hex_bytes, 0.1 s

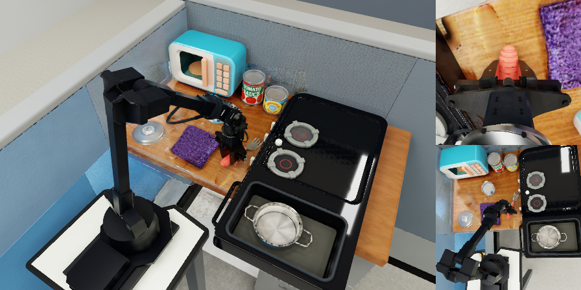R 30 635 522, 1 100 1, -70 0 72, 24. Camera 656, 0 75 66, 100 0 0

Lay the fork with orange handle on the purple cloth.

86685C7BC7F78147C0FFF
